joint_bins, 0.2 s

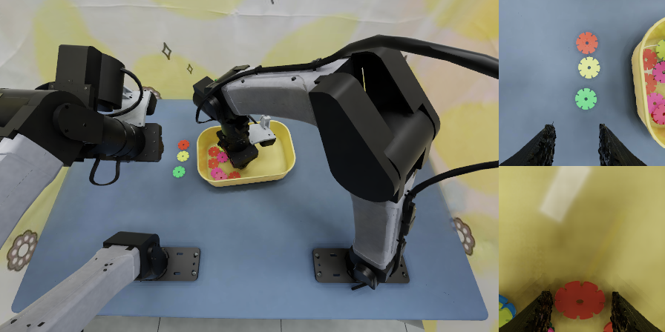R joints 46 118 85 -57 -1 106, 260 46 16, -2 0 -100, -87 -49 2, 42. L joints -4 56 51 -61 -2 -4, 221 221 146, 41 1 -91, 0 -100 -1, 32. Camera -13 7 538, 44 2 -90, 1 -100 -2

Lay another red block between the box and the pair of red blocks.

128 128 127 129 129 129 101 128 128 128 128 128 128 88
